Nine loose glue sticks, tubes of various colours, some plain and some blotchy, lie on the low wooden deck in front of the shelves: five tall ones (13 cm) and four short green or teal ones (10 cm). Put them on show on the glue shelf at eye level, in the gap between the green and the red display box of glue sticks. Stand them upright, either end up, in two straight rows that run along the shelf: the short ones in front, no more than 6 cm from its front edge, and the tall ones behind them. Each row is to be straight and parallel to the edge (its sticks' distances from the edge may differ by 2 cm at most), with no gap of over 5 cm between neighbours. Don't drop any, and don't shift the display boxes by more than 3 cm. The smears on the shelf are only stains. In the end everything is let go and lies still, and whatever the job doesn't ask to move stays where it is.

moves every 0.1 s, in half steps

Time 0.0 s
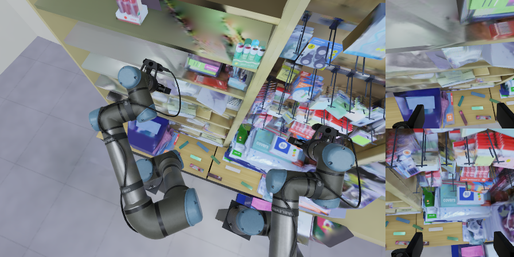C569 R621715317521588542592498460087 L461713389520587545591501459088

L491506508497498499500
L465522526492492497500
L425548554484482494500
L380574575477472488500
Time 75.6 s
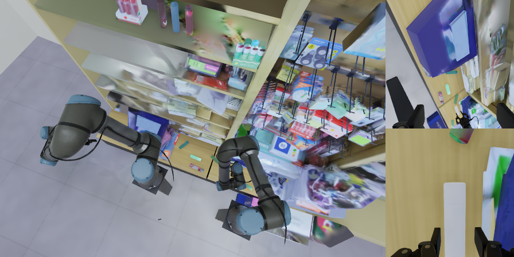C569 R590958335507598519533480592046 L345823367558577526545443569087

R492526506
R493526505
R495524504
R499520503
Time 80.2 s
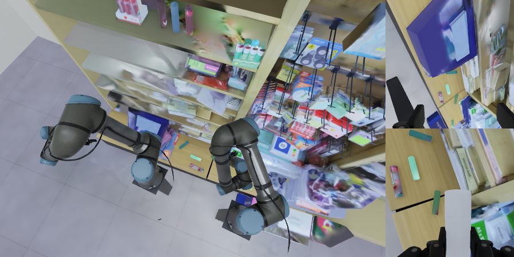C569 R565875343488590541563475574031 L345823367558577526545443569087

R469376535509508511490
R468376533509508511490
R468376531510510513490
R465378530510510513490
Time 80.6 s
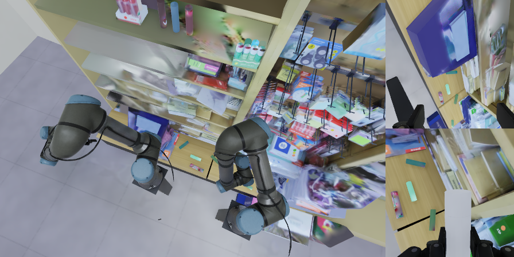C569 R559852349484586548569475568031 L345823367558577526545443569087

R465376530513510514490
R465376530512510512490
R467376529512512512490
R466376527514512512490
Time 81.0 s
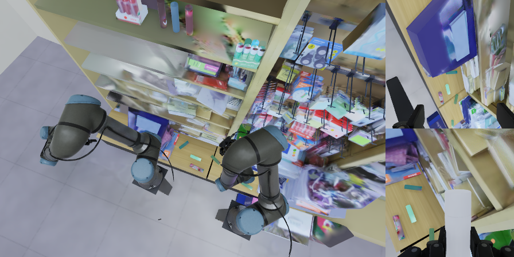C569 R552829355480581555575476561031 L345823367558577526545443569087

R466376527514512513490
R464376528514512513490
R467374529514514513490
R465374530516514513490
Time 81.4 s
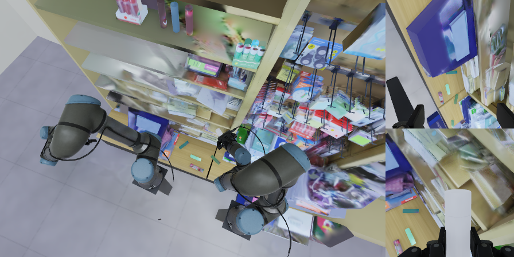C569 R546806360479573564582477553031 L345823367558577526545443569087

R467374529517514515490
R464374528517512515490
R467374529517514515490
R466372527517514515490
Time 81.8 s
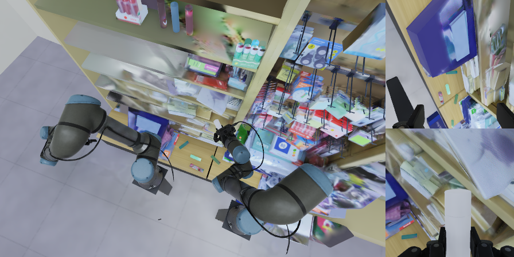C569 R540783365479564574588480543031 L345823367558577526545443569087

R467372529517514515490
R466372527516512513490
R466374527516512513490
R467374525516512513490
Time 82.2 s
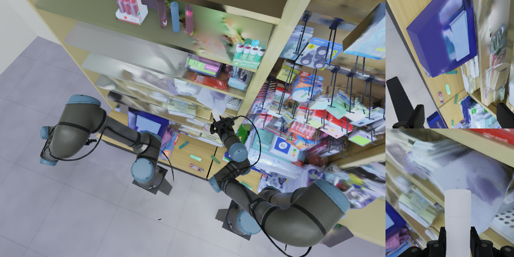C569 R534760370480554582593483534031 L345823367558577526545443569087

R467374525516510513490
R466372523515510511490
R466372523515510511490
R466372521513510510490
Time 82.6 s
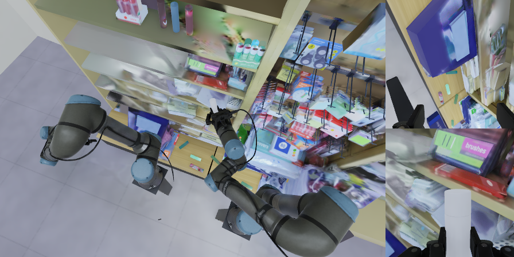C569 R527736374482544588596487526031 L345823367558577526545443569087

R466372521513510510490
R466372521513510510490
R466372523513510510490
R468374527513508510490
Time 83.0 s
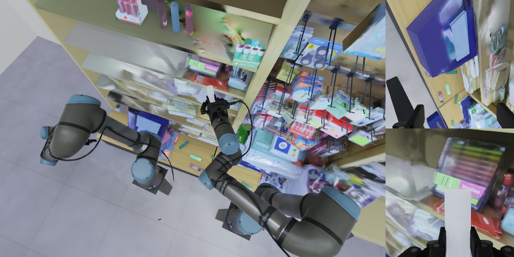C569 R521713378485536592598491519031 L345823367558577526545443569087

R469374530515510509490
R468376533515510509490
R469378539517512508490
R470378543517512508490
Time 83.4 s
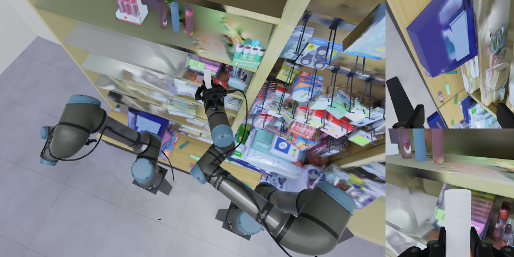C569 R516690384489526596599496512031 L345823367558577526545443569087

R472382553521514508490
R475382558523516508490
R480390570524516505490
R484392574523516503490
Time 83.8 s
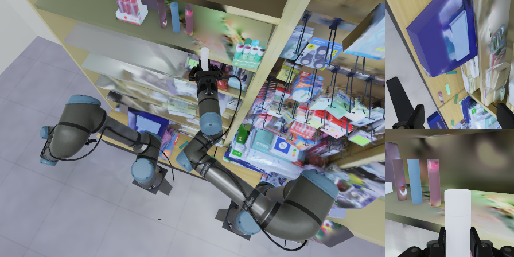C569 R512668395498511599600499502031 L345823367558577526545443569087

R489408576520514502490
R492420573518512501490
R496442562511508500490
R497452555506506499490
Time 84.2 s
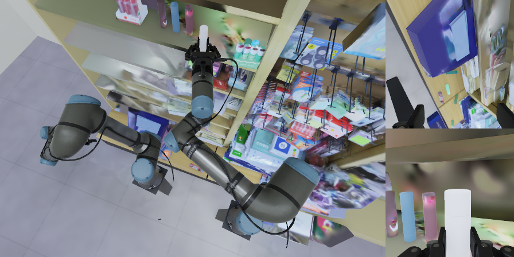C569 R510654408505501600600500495031 L345823367558577526545443569087

R499468544
R499474538
R500488522
R498496512
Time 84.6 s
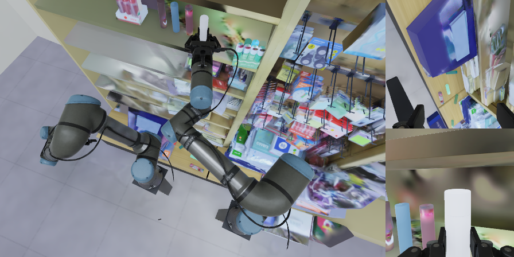C569 R511649413506500600600500494031 L345823367558577526545443569087

R499504503
R499504503
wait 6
R499502509
R500504520
R501504528
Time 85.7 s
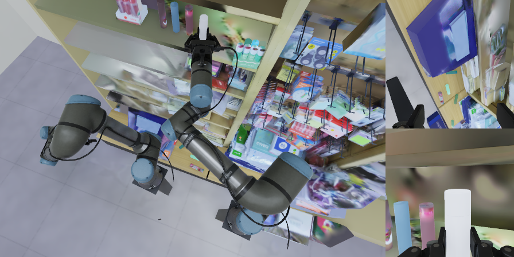C569 R510651416506501600600500494031 L345823367558577526545443569087

R501504528
R502504525
R502504525502498499490
R502504525
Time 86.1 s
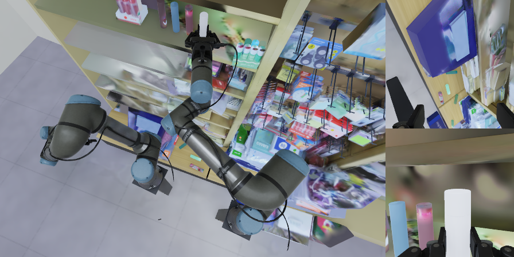C569 R511652421505500600600500495031 L345823367558577526545443569087

R500506526
R502506525
R502506525
R502506525
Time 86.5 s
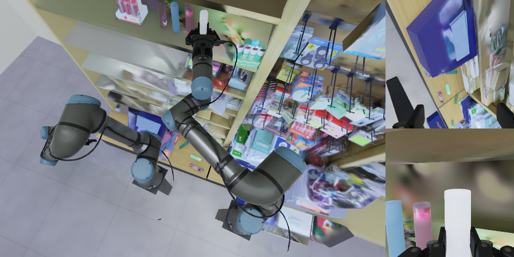C569 R511654425505500600600499495031 L345823367558577526545443569087

R500506526
R502506525
R502506525
R501508523
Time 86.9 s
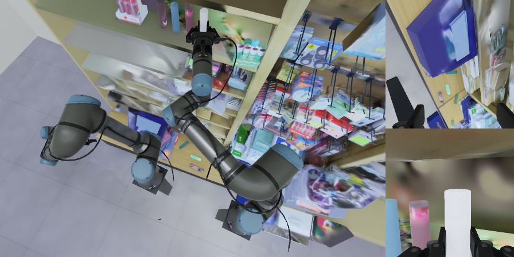C569 R511655430505500600600499495031 L345823367558577526545443569087

R501508523
R501510523
R501512523
R500514522
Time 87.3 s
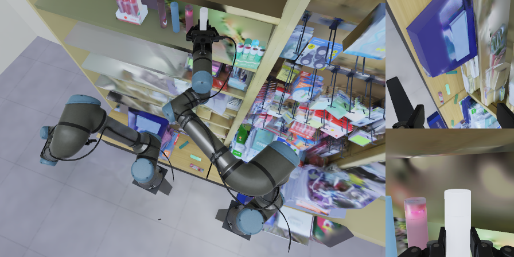C569 R511658434505500600600499495031 L345823367558577526545443569087

R501512517
R501510513
R501508508
R500508504
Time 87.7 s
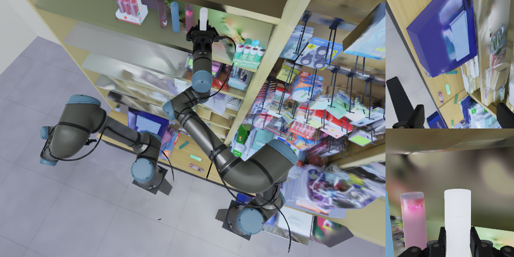C569 R511660436505500600600499495031 L345823367558577526545443569087

R501506502
R500506500
R500506500
R500504500500500500516
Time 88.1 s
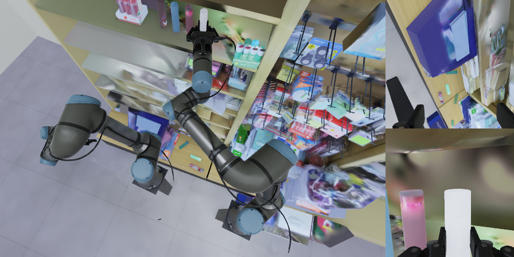C569 R511661437505500600600500495031 L345823367558577526545443569087

R500502500500500500516
R500500500500500500516
R500500500500500500510
R499488483
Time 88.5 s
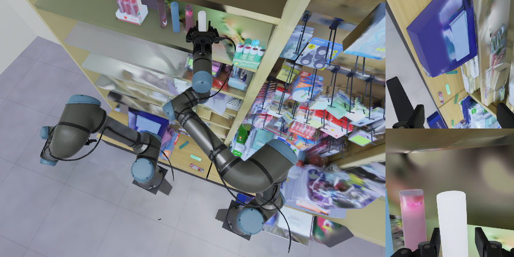C569 R511661436505500600600500495047 L345823367558577526545443569087

R497478467
R497460441498500501500
R498452429496500500500
R499444416489500500506
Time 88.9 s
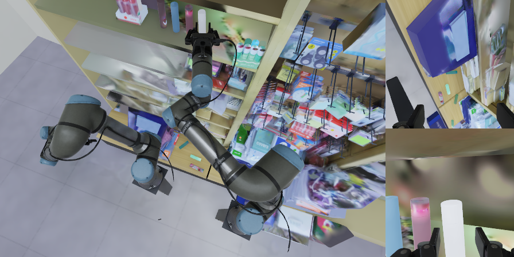C569 R511655427505502600600499495048 L345823367558577526545443569087

R497442412483500501506
R497442412479500502505
R497446416479500502500
R499456431481500502500
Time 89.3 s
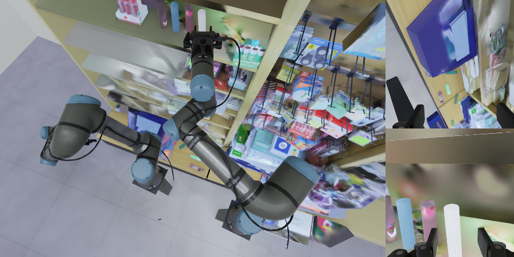C569 R510646412505515599600499496054 L345823367558577526545443569087

R499460446484500503500
R501476471490502502500
R501486487
R503494497
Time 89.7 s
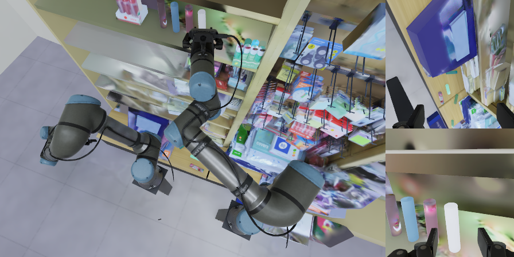C569 R510643407505521598600499495054 L345823367558577526545443569087

R501494497
R501494497
R501496497
hold
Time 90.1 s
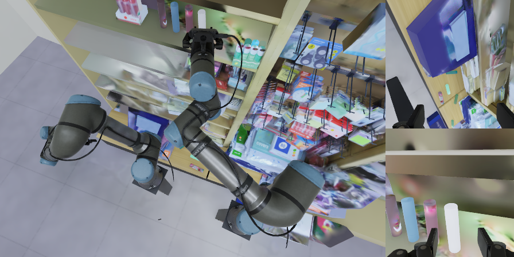C569 R510642406505521598600500495054 L345823367558577526545443569087

hold
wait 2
R492516501499498498500
R467564505492494492500
R434634508483490485500
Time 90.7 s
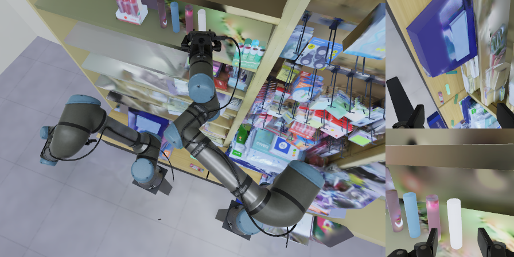C569 R507648407504523597600497497054 L345823367558577526545443569087

R405708506474486479500
R392772491464484472500
R428692489474488480500
R436718471473488477500
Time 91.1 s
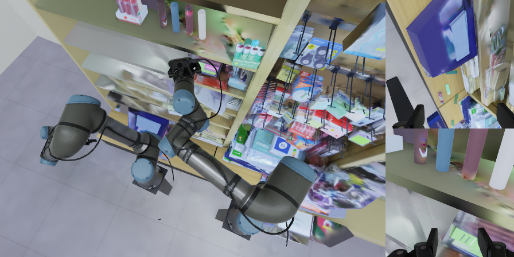C569 R491687405500540592598483507054 L345823367558577526545443569087

R440768450466486471500
R449738452469488474500
R470740434469488472500
R491772408464486467500
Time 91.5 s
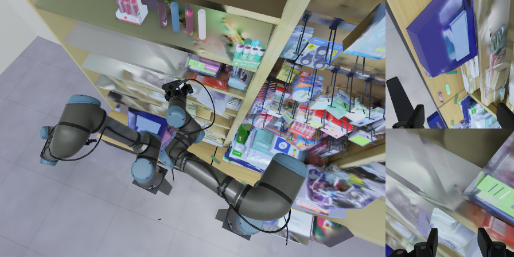C569 R483732395502557582593469519054 L345823367558577526545443569087

R495736417469488472500
R519718407469490474500
R546728387468490470500
R542700400473490472500
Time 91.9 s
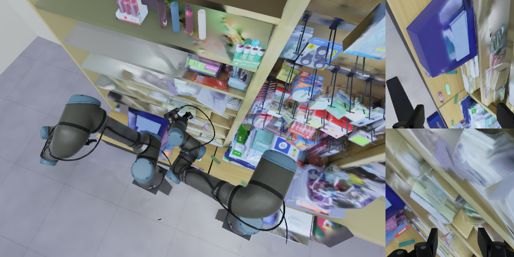C569 R488776376509572569584457534054 L345823367558577526545443569087

R555666405476492473500
R570656399476494473500
R597686374471492467500
R582630402478494474500
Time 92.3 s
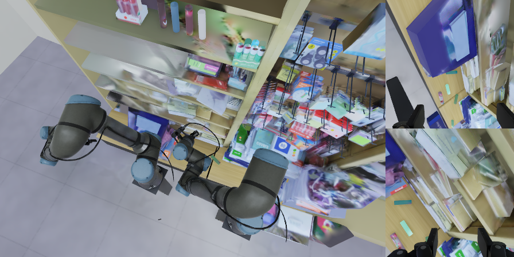C569 R501804357519579558574450544054 L345823367558577526545443569087

R555576440487496484500
R525534472492500492500
R508510492
R502504499
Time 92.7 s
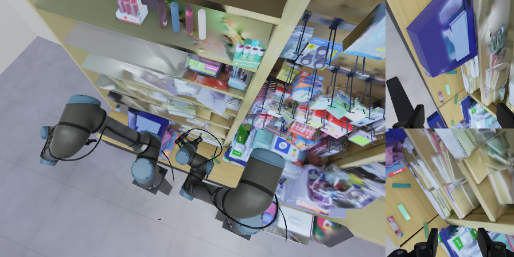C569 R506811352523581555571448547054 L345823367558577526545443569087

hold
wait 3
R496506502
R489522505496498502500
R481546510492496501500
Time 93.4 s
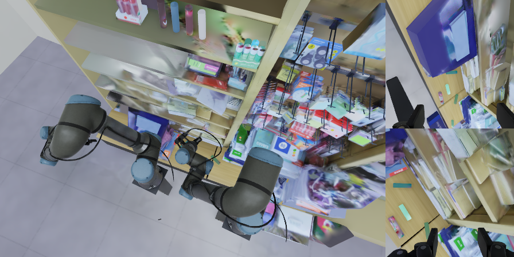C569 R505813352522582553571449548054 L345823367558577526545443569087

R470572517487494499500
R464598522485492500500
R460624523481490502500
R463648525477488503500
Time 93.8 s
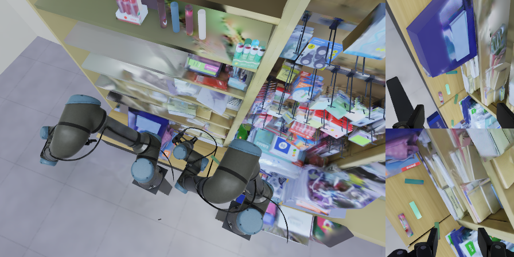C569 R498832356519587546569455557054 L345823367558577526545443569087

R464670524476486504500
R472690521476484504500
R484706513475482506500
R496718506475482508500
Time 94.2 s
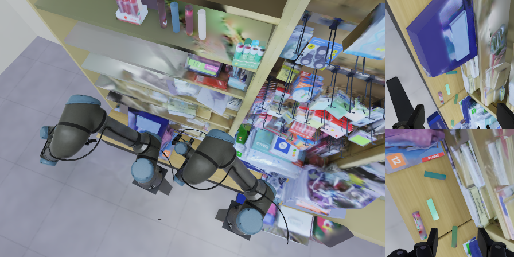C569 R493867360512594533563467570054 L345823367558577526545443569087

R511726495476480510500
R525728483477480512500
R539722468479480513500
R549712457480480515500
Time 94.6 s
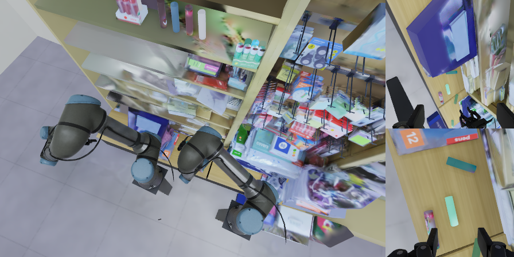C569 R498908356500598520556483581054 L345823367558577526545443569087

R557696445485482515500
R563676439487482514500
R561654433488484514500
R557630435489486511500
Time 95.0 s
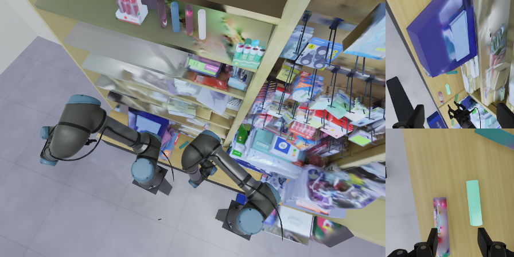C569 R508939345489599511547495588054 L345823367558577526545443569087

R550602440491490510500
R539574453494492507500
R524544470498494505500
R510520487
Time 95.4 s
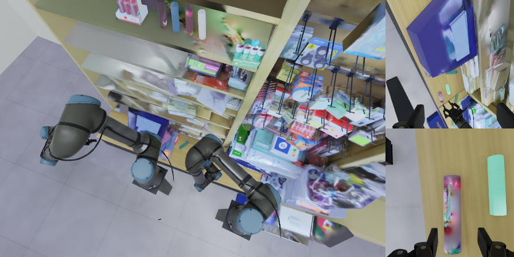C569 R515951338485599508543500590054 L345823367558577526545443569087

R505504496
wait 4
R494508501
R487516501
R482524503
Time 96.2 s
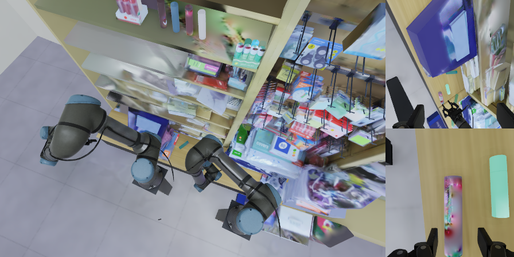C569 R513953338484598508543500590054 L345823367558577526545443569087

R482524503
R484526504
R484526504499502498500
R486528504
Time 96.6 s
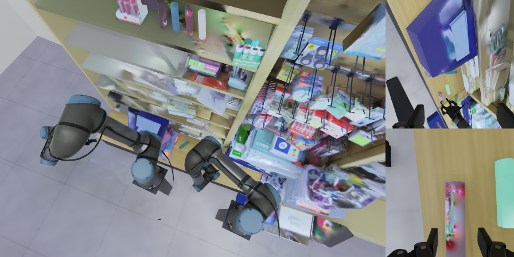C569 R510958339485599508544500590054 L345823367558577526545443569087

R486526504
R488528503
R490528502
R492528501
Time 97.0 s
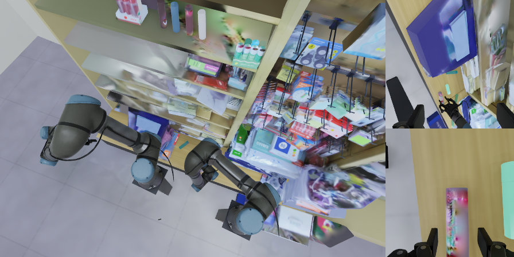C569 R508963339485599508544500590054 L345823367558577526545443569087

R494524501
R494520502
R496518502
R498514501
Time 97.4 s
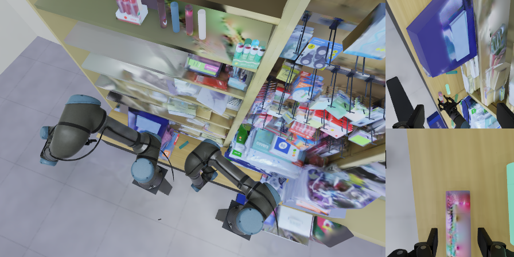C569 R507966339485599508544500590054 L345823367558577526545443569087

R500510500
R500506500500500500460
R500504500500500500460
R500502500500500500460
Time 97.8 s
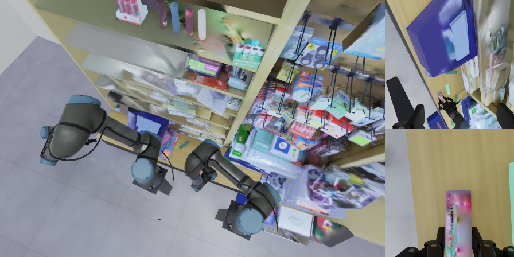C569 R507967339485599508544500590034 L345823367558577526545443569087

R500502500500500500464
R500502500500500500468
R500500500500500500468
R502482499500500500468
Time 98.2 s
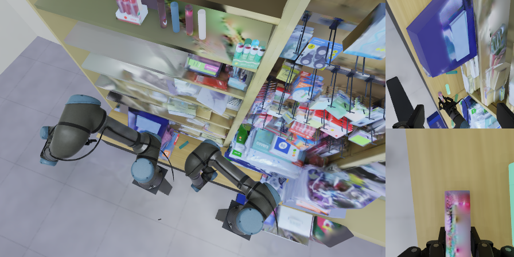C569 R507967339485599508544500590032 L345823367558577526545443569087

R504462498
R503426503503502503490
R501404508506504504490
R502400510507506506490
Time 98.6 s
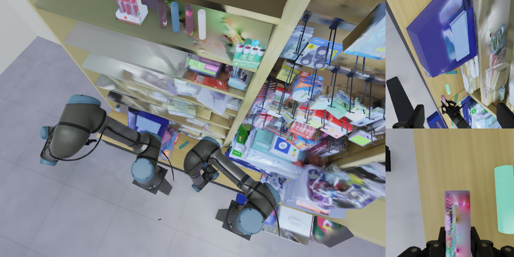C569 R508954339484598510545499589032 L345823367558577526545443569087

R501410513509508505490
R500432511506508504490
R498446512506506504490
R497472508
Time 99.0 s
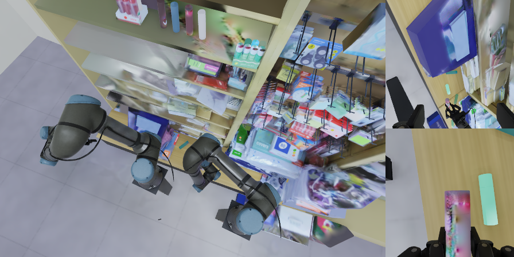C569 R509943341482597514549497587032 L345823367558577526545443569087

R498486505
R499496503
hold
hold
